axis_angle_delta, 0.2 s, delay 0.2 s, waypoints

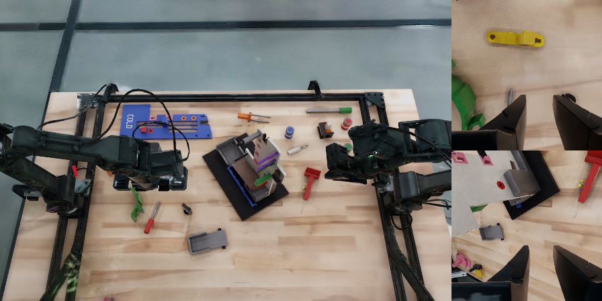R 9 -236 219, 2 58 -82, -3 -82 -58, 19. L 32 197 101, 11 -14 -98, -6 -99 14, 21. Camera -310 11 1041, 43 1 -90, 0 -100 -1

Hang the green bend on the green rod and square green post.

right position: 0.0 0.0 0.0; rotation: 0.34 -0.04 -0.94 0.3; gripper: 2.0
left position: -0.8 4.6 0.0; rotation: 0.32 0.41 0.86 13.2; gripper: 2.2
